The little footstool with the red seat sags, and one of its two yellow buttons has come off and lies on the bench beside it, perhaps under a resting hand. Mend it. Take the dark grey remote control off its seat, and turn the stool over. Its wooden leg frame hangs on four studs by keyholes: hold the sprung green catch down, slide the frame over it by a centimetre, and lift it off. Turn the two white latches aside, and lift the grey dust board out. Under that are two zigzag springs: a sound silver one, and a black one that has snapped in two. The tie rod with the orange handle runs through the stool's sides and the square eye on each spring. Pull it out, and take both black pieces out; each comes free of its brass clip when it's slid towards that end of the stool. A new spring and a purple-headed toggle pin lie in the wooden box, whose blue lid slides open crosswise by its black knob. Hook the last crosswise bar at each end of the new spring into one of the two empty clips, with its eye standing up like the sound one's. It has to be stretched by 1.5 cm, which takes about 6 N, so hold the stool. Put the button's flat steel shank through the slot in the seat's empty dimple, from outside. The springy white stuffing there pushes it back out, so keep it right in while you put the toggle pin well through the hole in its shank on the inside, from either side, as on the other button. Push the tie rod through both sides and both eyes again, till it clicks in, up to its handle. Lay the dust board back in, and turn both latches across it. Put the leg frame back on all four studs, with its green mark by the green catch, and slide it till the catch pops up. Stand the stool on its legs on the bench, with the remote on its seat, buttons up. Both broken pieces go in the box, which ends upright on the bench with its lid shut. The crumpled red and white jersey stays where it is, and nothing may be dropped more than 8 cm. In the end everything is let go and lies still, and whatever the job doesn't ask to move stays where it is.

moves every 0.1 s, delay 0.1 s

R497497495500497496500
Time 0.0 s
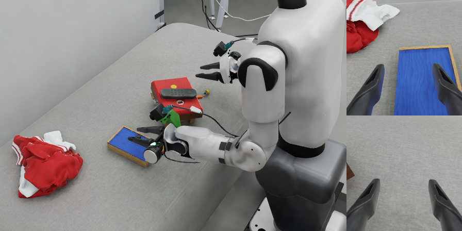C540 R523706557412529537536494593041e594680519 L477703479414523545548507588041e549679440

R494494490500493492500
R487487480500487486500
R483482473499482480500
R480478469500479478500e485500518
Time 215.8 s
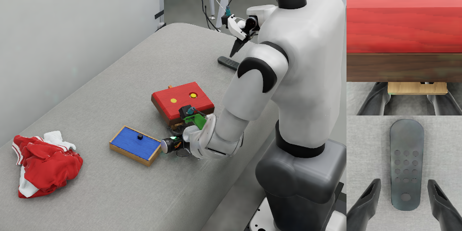C540 R554713591466593517553503585040e600659557 L503723509453531583588505547028e530677447

R500524499 L503498495
R498519500 L505496490
R498515501 L510496480
R498512500 L513493475
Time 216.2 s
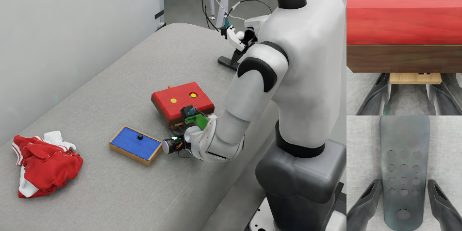C540 R554723591467593517553503585040e595663555 L504722506453530583588505547028e530677443

R498506500 L508484472
L502475473
L497470475
L495468476
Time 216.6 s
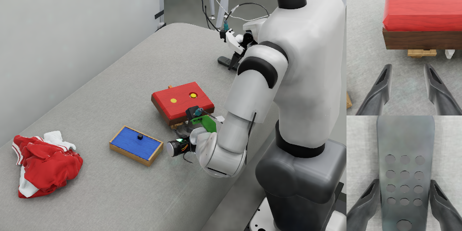C540 R553725591467593517553503585040e592664554 L507713496454530583588505547028e529673428

L495478482
L497488489
L499495495
L499500498
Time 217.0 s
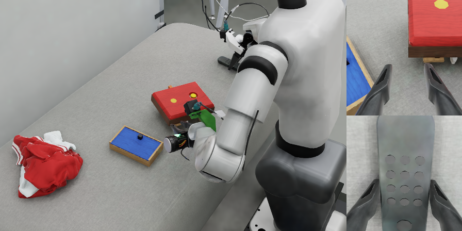C540 R553725591467593517553503585040e592664554 L505704490454530583588505547028e527667419

hold
hold
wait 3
R500500500500500500460
R500500500500500500460
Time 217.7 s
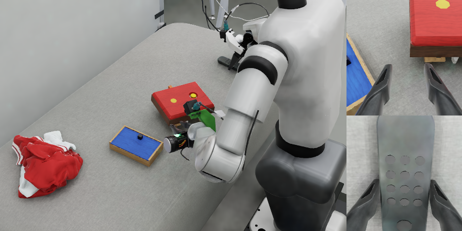C540 R553725591467593517553503585038e593664555 L505704490453531583588505547028e527667419

R500500500500500500466
R500500500500500500466
R500500500500500500466
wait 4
R499492498
R498485497
R496470493500499500490
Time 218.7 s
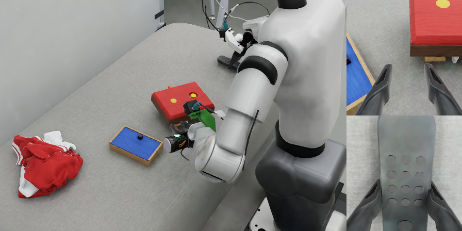C540 R553723591467593517552503585035e595663555 L505704490453531583588505547028e527667419

R493457488
R487455477501493499490
R481458467502487499490
R475470458503483500490
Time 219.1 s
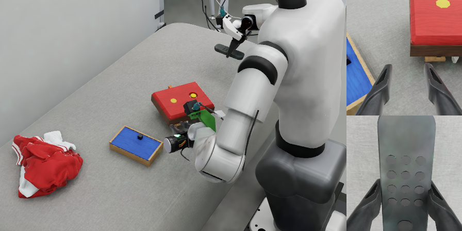C540 R549708585467593516548502587035e602658557 L505704490453531583588505547028e527667419

R471481453503479499490
R469487450503477499490
R468489450504476500490
R468491448503476500490
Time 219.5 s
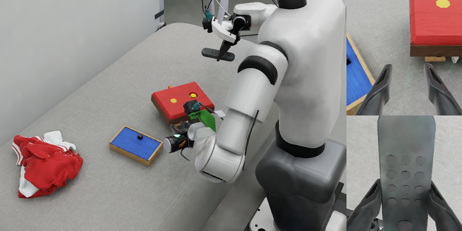C540 R536698562465593509516496599035e596658558 L505704490453531583588505547028e527667419

R467491448503476500490
R467491448503476499490
R467490448503476499490
R470491453503478500490
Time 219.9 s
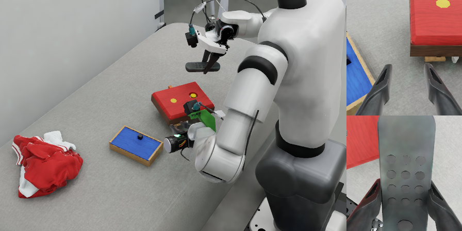C540 R522695540465594501480491598035e581663555 L505704490453531583588505547028e527667419

R474492457503480500490e461492490
R482494469502486499490e470488496
R487495481502491500490
R494498491500496500490
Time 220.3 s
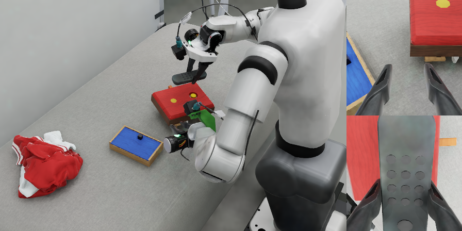C540 R513692524467594496456488589035e567661551 L505704490453531583588505547028e527667419

R498499498
hold
hold
hold
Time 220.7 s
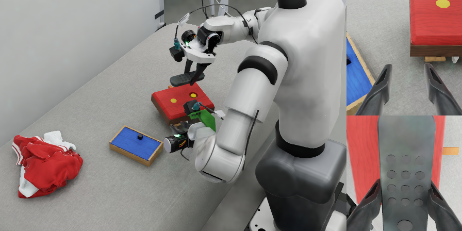C540 R512692523467594495454488588035e565661549 L505704490453531583588505547028e527667419

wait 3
R499507497501499501490
R498514493
R498521491501498499490
R497523492501498500490e495501494
R498520495e496499498
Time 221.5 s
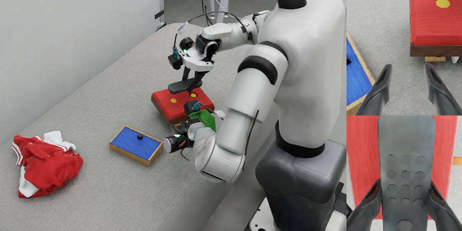C540 R511698520466594495452487587035e565663547 L505704490453531583588505547028e527667419

R499514500
R500508501
R501503500
hold
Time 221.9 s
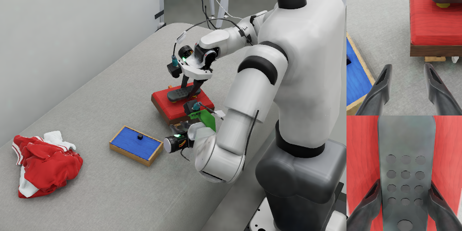C540 R510703520466594496452486587035e564663547 L505704490453531583588505547028e527667419

hold
R501502500
R500503500
R500504500
R500503500
R500503500
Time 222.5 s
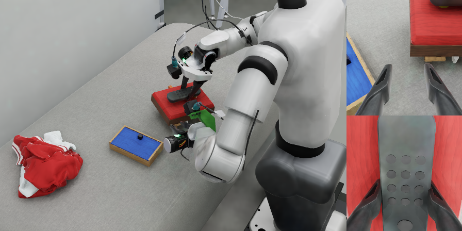C540 R510704520466594496452486587035e564663546 L505704490453531583588505547028e527667419

R500503500
R500503500
R500502500
R500503500
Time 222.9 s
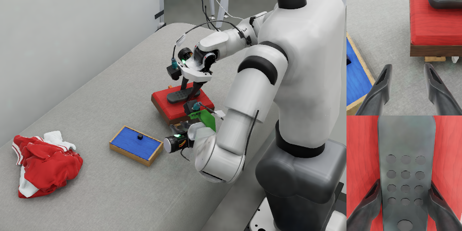C540 R510705520466594496452486587035e564663546 L505704490453531583588505547028e527667419

R500504500
R500500500
R500500500
R500499500
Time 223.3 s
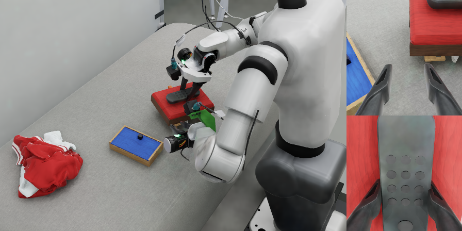C540 R509705520465594496452486586035e563663546 L505704490453531583588505547028e527667419

hold
R500500500500500501514
R500500500500500501507
R500500500500500500505
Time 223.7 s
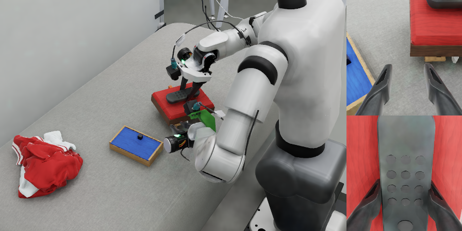C540 R509705520465594496452486586038e563663546 L505704490453531583588505547028e527667419

hold
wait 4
R501495500
R502490499
R504481500
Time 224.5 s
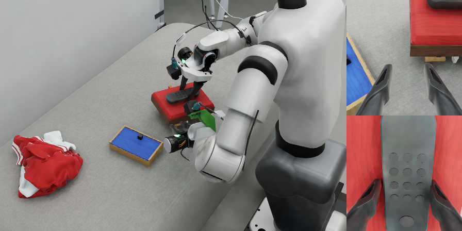C540 R510704520465594496451486586040e564663546 L505704490453531583588505547028e527667419

R506475501
R512474505
R518475509
R515483508e507484518
